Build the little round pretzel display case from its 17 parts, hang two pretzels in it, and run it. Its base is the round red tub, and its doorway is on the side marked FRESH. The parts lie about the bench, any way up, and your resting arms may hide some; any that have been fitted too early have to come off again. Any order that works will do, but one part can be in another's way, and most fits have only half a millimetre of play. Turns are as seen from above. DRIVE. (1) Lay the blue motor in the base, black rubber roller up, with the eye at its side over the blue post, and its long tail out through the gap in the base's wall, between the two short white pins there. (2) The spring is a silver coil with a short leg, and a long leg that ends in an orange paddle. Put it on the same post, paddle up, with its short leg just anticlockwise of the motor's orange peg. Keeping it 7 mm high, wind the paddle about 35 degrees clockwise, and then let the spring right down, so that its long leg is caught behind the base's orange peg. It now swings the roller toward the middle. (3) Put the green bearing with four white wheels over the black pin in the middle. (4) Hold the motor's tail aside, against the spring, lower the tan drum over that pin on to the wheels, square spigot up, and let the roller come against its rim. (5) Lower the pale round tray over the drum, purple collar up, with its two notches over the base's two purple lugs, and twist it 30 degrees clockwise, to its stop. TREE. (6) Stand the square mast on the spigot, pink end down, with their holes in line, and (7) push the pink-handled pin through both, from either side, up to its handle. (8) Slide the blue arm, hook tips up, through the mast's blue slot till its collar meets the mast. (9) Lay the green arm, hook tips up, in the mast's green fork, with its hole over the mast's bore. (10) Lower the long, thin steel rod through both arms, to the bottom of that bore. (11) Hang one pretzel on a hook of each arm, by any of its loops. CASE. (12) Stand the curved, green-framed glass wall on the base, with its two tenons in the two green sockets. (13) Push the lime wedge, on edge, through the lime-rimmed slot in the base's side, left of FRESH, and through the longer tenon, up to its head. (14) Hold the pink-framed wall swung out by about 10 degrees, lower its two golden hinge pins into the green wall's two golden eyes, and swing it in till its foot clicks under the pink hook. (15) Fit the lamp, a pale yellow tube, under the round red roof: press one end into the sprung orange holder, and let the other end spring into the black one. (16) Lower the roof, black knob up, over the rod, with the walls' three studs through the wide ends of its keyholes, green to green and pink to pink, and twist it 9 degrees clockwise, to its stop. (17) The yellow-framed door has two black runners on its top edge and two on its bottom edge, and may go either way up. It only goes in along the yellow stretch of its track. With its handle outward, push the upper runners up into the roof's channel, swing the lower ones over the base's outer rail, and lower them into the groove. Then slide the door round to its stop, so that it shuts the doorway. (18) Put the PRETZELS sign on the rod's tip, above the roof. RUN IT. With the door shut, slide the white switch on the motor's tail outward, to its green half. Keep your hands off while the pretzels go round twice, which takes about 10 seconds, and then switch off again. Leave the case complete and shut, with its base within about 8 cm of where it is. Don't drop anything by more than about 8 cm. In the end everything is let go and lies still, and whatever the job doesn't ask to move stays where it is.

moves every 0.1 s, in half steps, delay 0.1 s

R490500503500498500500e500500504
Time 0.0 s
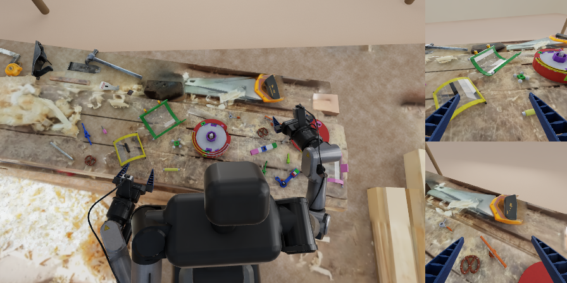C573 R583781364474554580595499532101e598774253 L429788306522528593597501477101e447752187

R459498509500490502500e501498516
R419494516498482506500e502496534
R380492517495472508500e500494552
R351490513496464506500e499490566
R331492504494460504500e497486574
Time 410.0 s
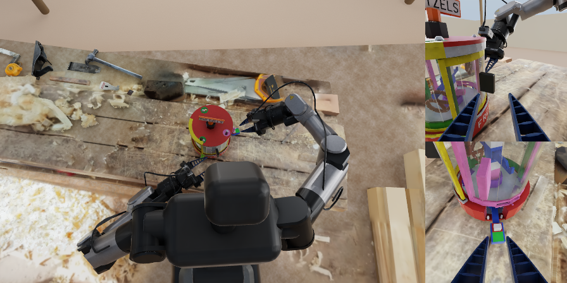C573 R537805355426567490480492598026e605730304 L500787312582500558558497418041e404755227

L458388499494528496500e430396551
L475386484492532499500e440386552
L494398473492532503500e454390549
L506420468492528503500e471410540
L508452476496520504500e486442525
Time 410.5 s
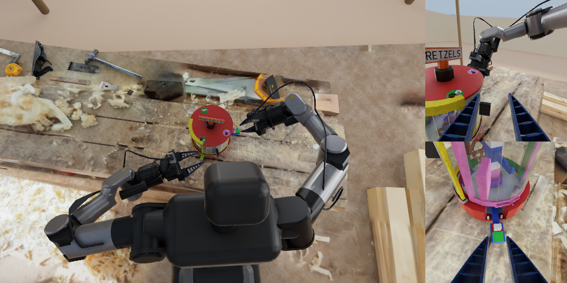C573 R537805355426567490480492598026e605730304 L493763310592502538538490408041e390733238

L503482488500508502500e495476510
L500496498
hold
hold
hold
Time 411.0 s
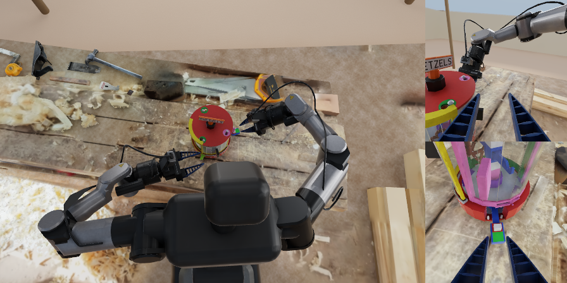C573 R537805355426567490480492598026e605730304 L494757308595504530531489405041e388726242

L500502504e500500504
L499506516502502504500e501508512
L496512534504504506500e502520524
L494512554507504509500e505530536
L495516568507504511500e509534549
L498514580507506513500e512534561
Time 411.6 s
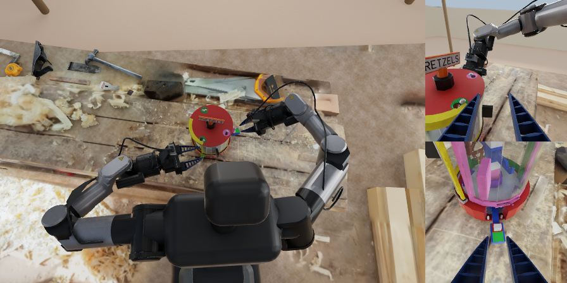C573 R537805355426567490480492598026e605730304 L493760315596508528529492405041e389729247

L500512586507504515500e515530569
L504508590507502517500e519522572
L506506587503500516500e521516570
L507500577503500514500e520508562
L508498559503500510500e516504549
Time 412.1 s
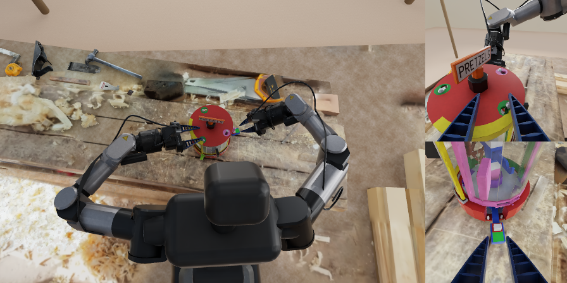C573 R537805355426567490480492598026e605730304 L493763337594521527528498404041e393735263

L507498537502498506500e512502531
L505498514e505502512
hold
hold
hold
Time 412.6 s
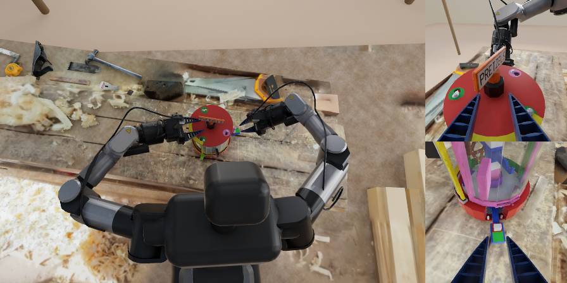C573 R537805355426567490480492598026e605730304 L494763343593524528529500404041e395735269

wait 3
L508502503500500500514
L514504505500500500514
L518506505500500500508
L516506505
L514506503
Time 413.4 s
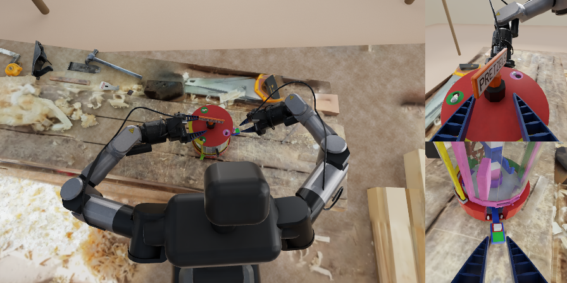C573 R537805355426567490480492598026e605730304 L496763344593524528529501404054e396736270

L512506503
L512506503
L510506503
L510504503
L508504503
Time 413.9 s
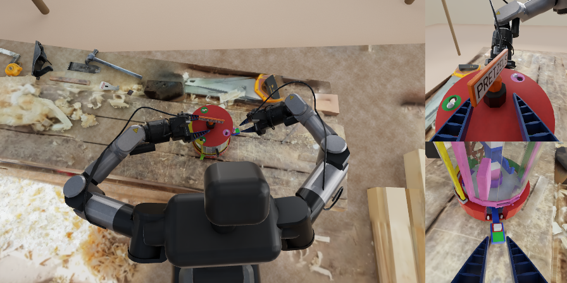C573 R537805355426567490480492598026e605730304 L499764345593524528529501404054e397737272

L506504500
L506504500
L508504501
L508504503
L508504503
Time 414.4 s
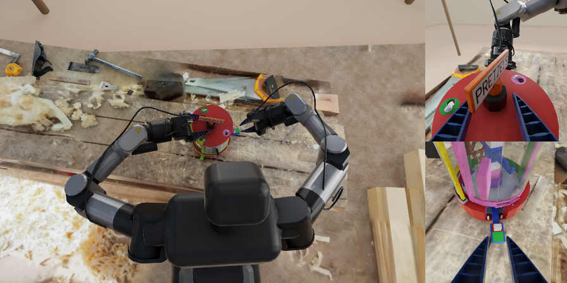C573 R537805355426567490480492598026e605730304 L501765346593524528529501404054e398738274

L508504503
L508504501
L508504501
L508504501
L508504501
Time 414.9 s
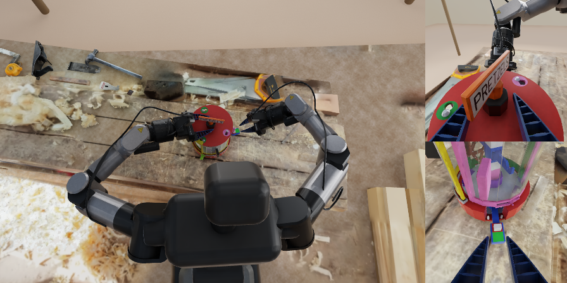C573 R537805355426567490480492598026e605730304 L503765346593524528529501404054e399739275

L504504500498500500472
L500502500498500500472
L500502500500500500484
L500502500500500500491
L500502500500500500491
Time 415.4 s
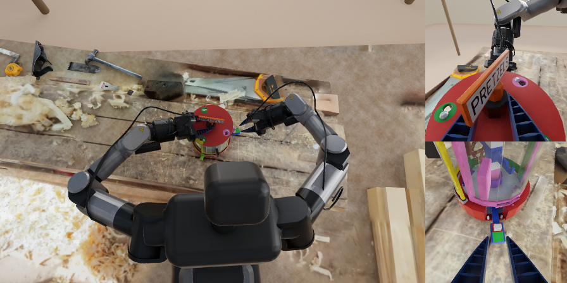C573 R537805355426567490480492598026e604730304 L504765347593524528529500404036e399739275

L500502500500500500491
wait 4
R488510499
R480520499
R478522496
R484522495
R488516497
R490514495
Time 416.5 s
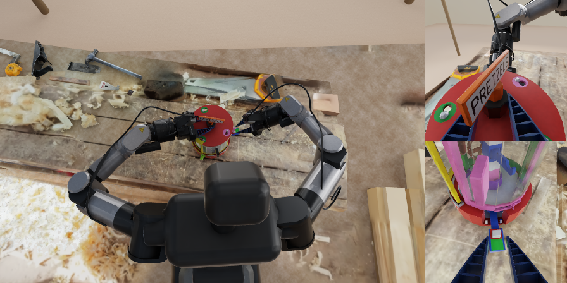C573 R533808355426566490480492598026e603732305 L504765347593524528529500404036e399739275

R490514497
R490514497
R490514497
R492512497
R496510498
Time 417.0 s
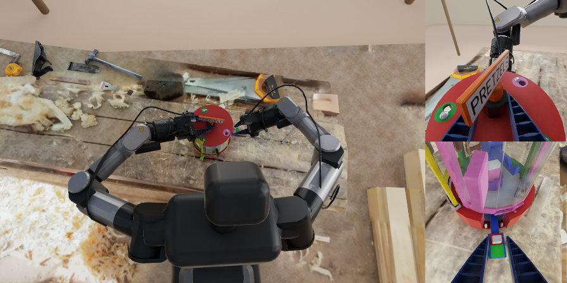C573 R530810354426566490480492598026e601733305 L504765347593524528529500404036e399739275

R500506498
R502504498
R502504500
R502504500
R502504500
hold
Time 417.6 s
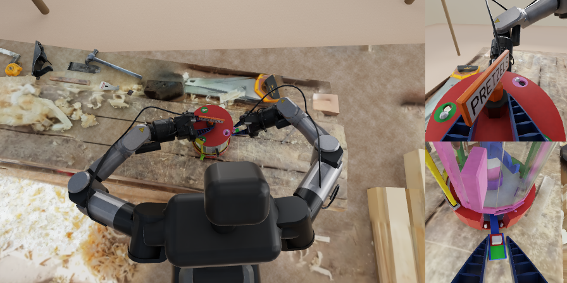C573 R530811354426566490480492598026e601733305 L504765347593524528529500404036e399739275

hold
R500502498500502500480
R500500500500500500480
R500500500500500500490
R500500500500500498493
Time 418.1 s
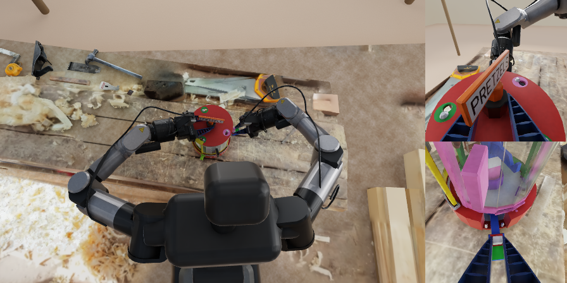C573 R530811354426567490480492598014e601734305 L504765347593524528529500404036e399739275

R500500500500500500493
R500500500500500500493
hold
hold
R506500502
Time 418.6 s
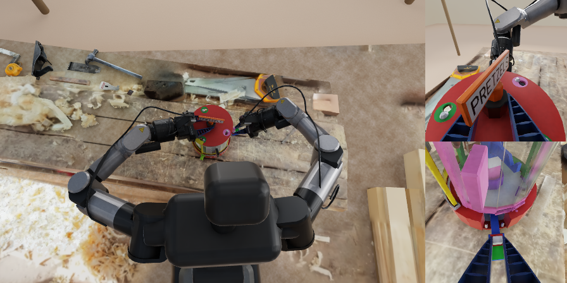C573 R530811354426567490480492598014e601733305 L504765347593524528529500404036e399739275

R510500503
R512500505
R516500505
R518500507
R520500507
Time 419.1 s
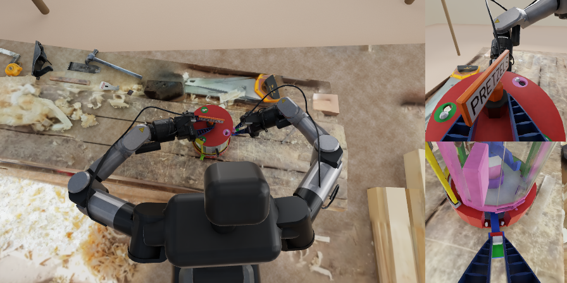C573 R531811354426566490479492598014e601734305 L504765347593524528529500404036e399739275

R520500507
R518500507
R514502505
R510502505
R508500505
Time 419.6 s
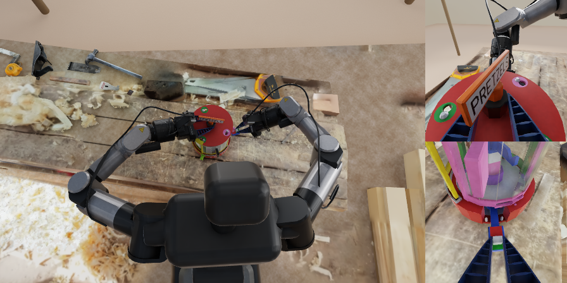C573 R533811355426566490479492598014e601734305 L504765347593524528529500404036e399739275

R508500505
R508500505
R508500505
R508500505
R508500503
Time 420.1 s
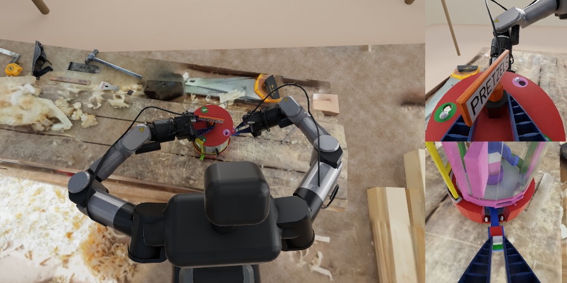C573 R533811355426566490479492598014e601734305 L504765347593524528529500404036e399739275

R508500503
R508500503
R506500502
R506500504
R506500502
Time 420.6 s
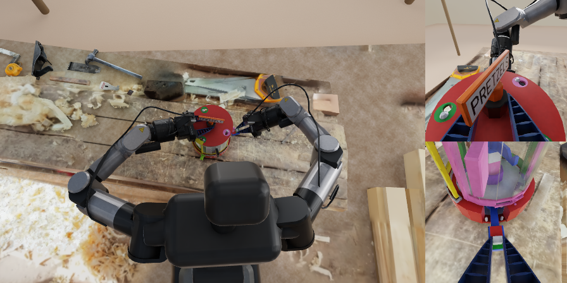C573 R533811355426566490479492598014e601734305 L504765347593524528529500404036e399739275

R506500504
R506500502500502498514
R506500502500502498512
R504500502500500500508
R494500498
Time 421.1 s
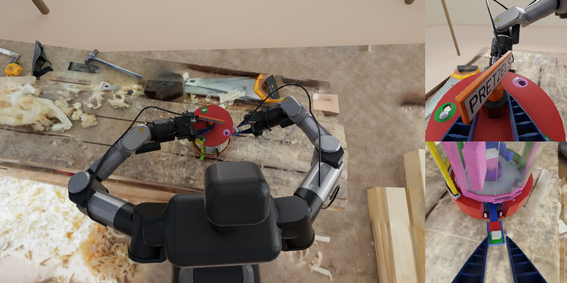C573 R535811356427567491480492598025e601733305 L504765347593524528529500404036e399739275

R496500500
hold
R506492500
R516484503
R520484505
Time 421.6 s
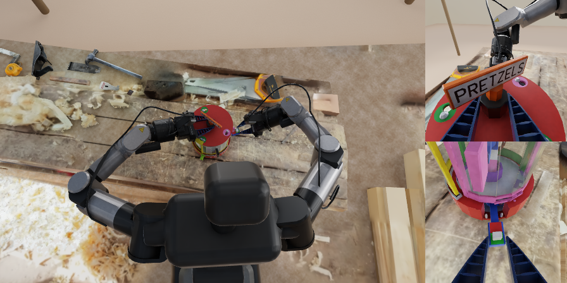C573 R536810355426567490480493598025e601733305 L504765347593524528529500404036e399739275

R516488505
R514492505
R514494505
R514494505
R514492505
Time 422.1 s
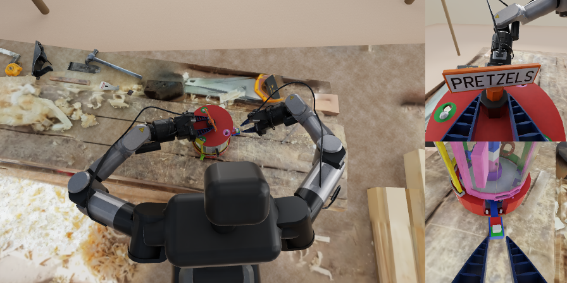C573 R539808356426567490480493598025e602732305 L504765347593524528529500404036e399739275

R510494505
R504498502
hold
hold
hold
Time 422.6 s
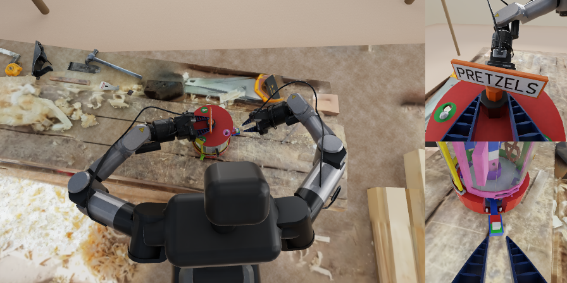C573 R540808356426567490480493598025e603732305 L504765347593524528529500404036e399739275

hold
hold
L500500500500500500521
L500500500500500500521
L500498500500500500514
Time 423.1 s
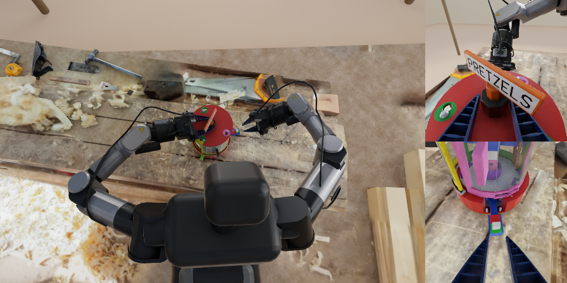C573 R540807357426567490480492598025e603732305 L503766347593524528529500404048e399739275

L502496500
L502496500
hold
hold
hold
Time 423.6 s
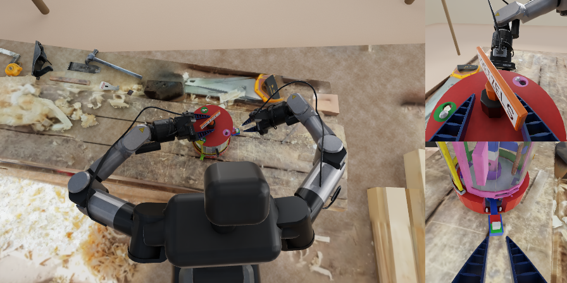C573 R540807357426567490480492598025e603732305 L504766347593524528529500404056e399739275

hold
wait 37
R482506495
R465514491500502500500
R463520487
R471522488
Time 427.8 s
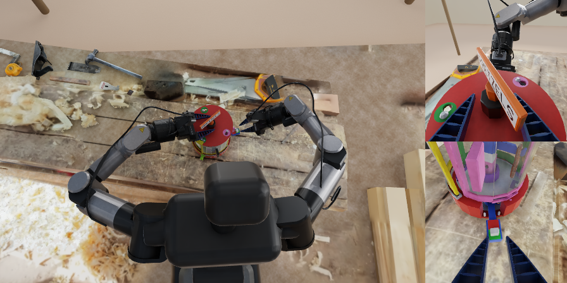C573 R537808357426567492482492598025e603732305 L504766347593524528529500404056e399739276

R484514493500500500484
R494506496500500500484
R500504498500500500491
R500502498500500500495
R500502498500500498495
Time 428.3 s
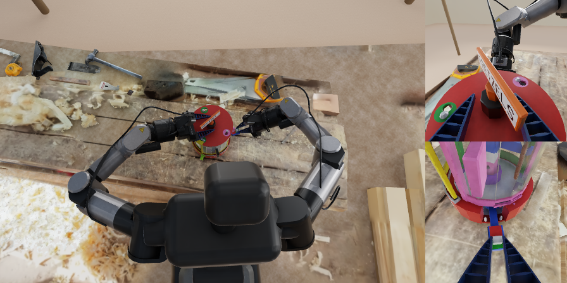C573 R533811355426566492482492598015e602734305 L504766347593524528529500404056e399739276

R500502498500500498495
R502502500500498500504
R502500500
R502498502
R502496502
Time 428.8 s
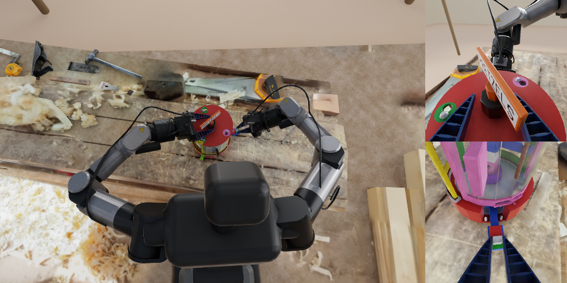C573 R534811355426566491481492598015e602734305 L504766347593524528529500404056e399739276

R504496502
R504496502
R504496502
R504496502
R504496502
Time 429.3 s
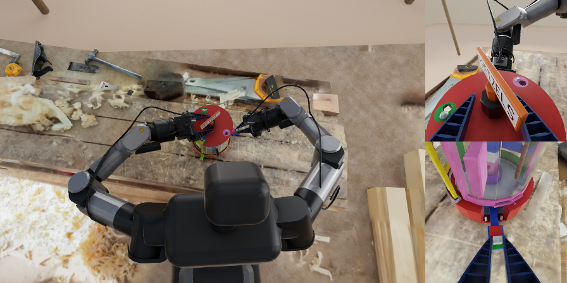C573 R534811355426567491481492598015e602733305 L504766347593524528529500404056e399739276

R504496500
R504496500500500500516
R504498502500502498516
R500500502500500500511
R496500498
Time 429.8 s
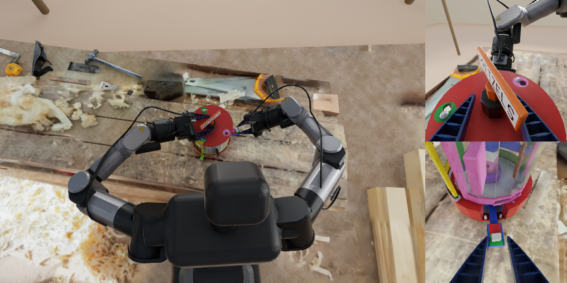C573 R535810355426567492481492598029e602733305 L504766347593524528529500404056e399739276

hold
hold
hold
R508492501
R518484501
R522486504
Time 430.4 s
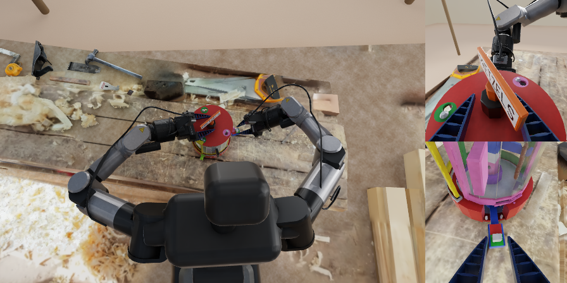C573 R535810355426567491481492598030e602733305 L504766347593524528529500404056e399739276

R516492505
R514496505
R514496505
R514496505
R516496505
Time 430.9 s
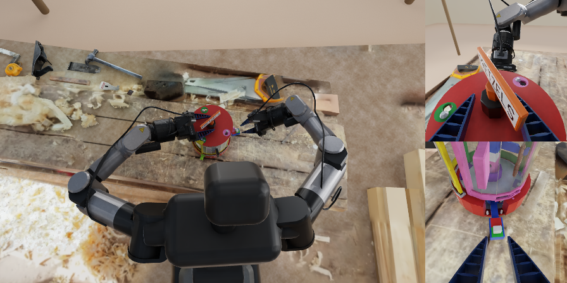C573 R539808356426567491481492598030e604732304 L504766347593524528529500404056e399739276

R510498505
R506498504
hold
hold
hold
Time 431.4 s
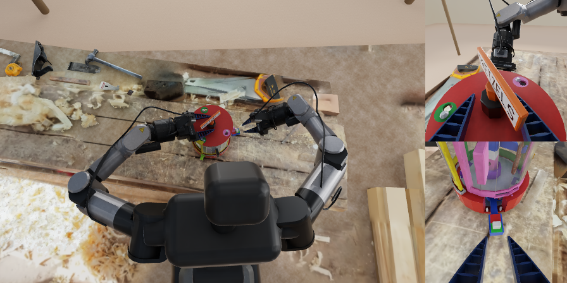C573 R541808356426567491481492598030e604732304 L504766347593524528529500404056e399739276

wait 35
R491498489489510507500
R483494481479518515500
R486496473473520516500
R486496475473520516500
R486494475473520518500
R486494475473518518500
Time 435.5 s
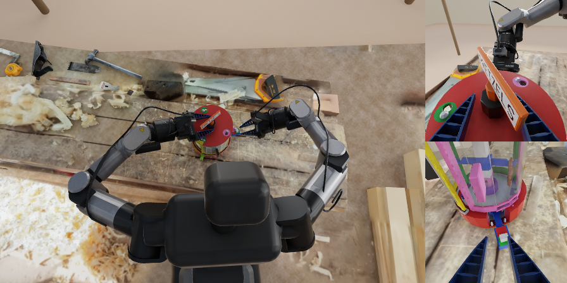C573 R536805352417554491496510599030e606735301 L504766347593524528529500404056e399739276

R486496473471518518500
R484496473471516518500
R484496473471514518500
R482496475469514518500
R484496475469512518500
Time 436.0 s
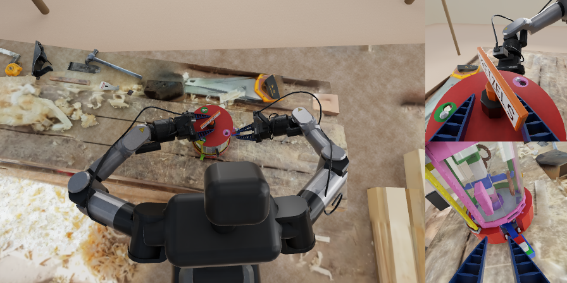C573 R532803346408538493507536593030e607740298 L504766347593524528529500404056e399739276

R484496473469512518500
R491500483481508511500
R493500483483504509500
R489496485481504511500
R489498485481506511500
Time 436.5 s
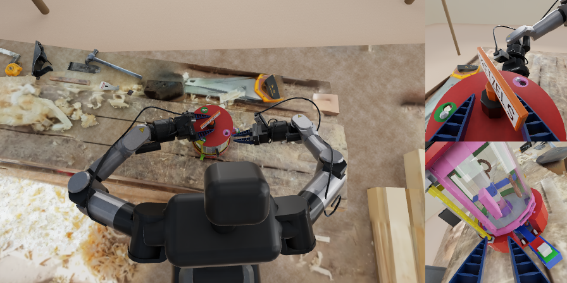C573 R528801342403524493508555583030e607744295 L504766347593524528529500404056e399739276

R495500490489504507500
R497500490490502505500
R495498492487502507500
R493500489485504507500
R493500487485504507500
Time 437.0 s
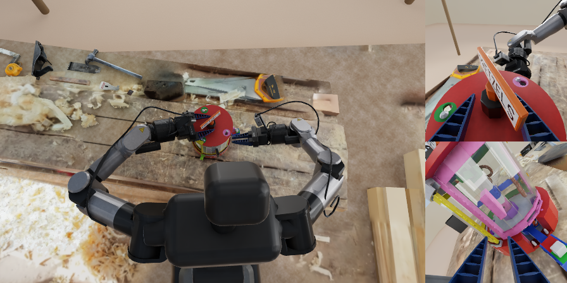C573 R527800340402517494506564577030e606747294 L504766347593524528529500404056e399739276

R493500487487502507500
R496500494494502504500
hold
hold
hold
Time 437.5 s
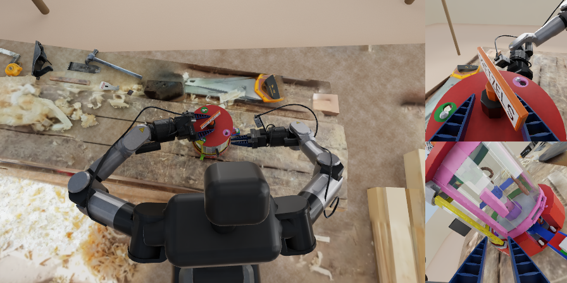C573 R526800338401513495505570571030e606748293 L504766347593524528529500404056e399739276

hold
R504504504511496493500e500492506
R517510519542484477500e500472522
R535512545577470461500e499448536
R551506570592462454500e497432542
R555496578583462458500e497434538
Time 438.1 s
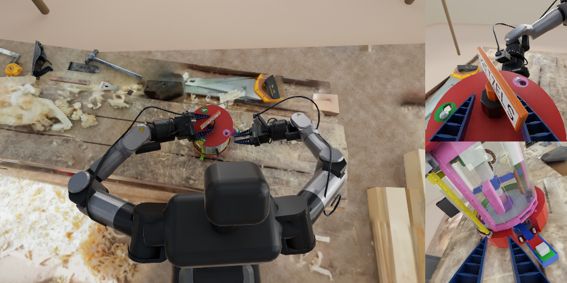C573 R529803341405530490505545589030e607743296 L504766347593524528529500404056e399739276

R542492561558474470500e496454524
R518492531525490488500e501478508
R506498504
hold
hold
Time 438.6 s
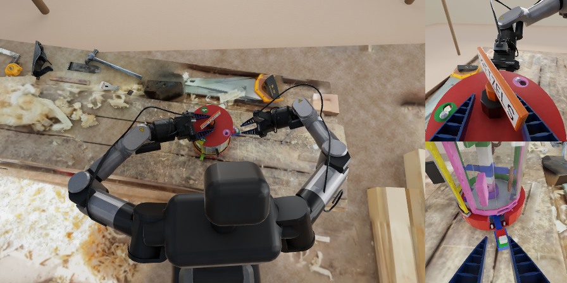C573 R537802353416553491493505600030e606734301 L504766347593524528529500404056e399739276

hold
R500520504509494491500e491498507
R501548518526482474500e477496518
R498550524528478472500e470496524
R493520514515486487500e481498515
R498504506504496496500
hold
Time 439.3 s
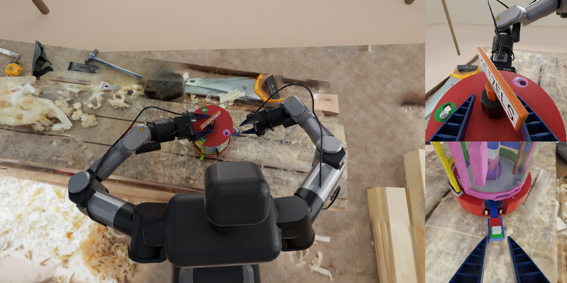C573 R538810356426567491481492598030e602733304 L504766347593524528529500404056e399739276

hold
hold
R500502500500500500470 L500500500500500500486
R500504500500502500470 L500500500500500500486
R498506500500502500484 L500500500500500500492
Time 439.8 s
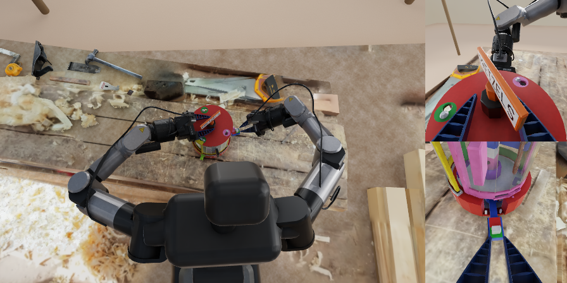C573 R538810356426567491481492598009e602733304 L504766347593524528529500404047e399739276

R496506498
R496504498
R496502496
R496502496 L500500500500500500483
L500500500500500500483
